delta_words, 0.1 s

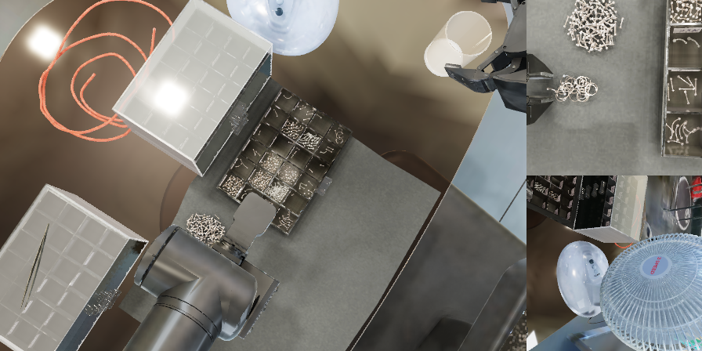R 252 742 314, -74 56 37, 42 -4 91, 105. L -68 963 -16, 0 100 0, 84 0 -54, 16. Camera 976, 0 99 16, 100 0 0

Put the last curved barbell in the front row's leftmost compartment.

R right 0 L right 1 down 1 tipaway 0 close 16
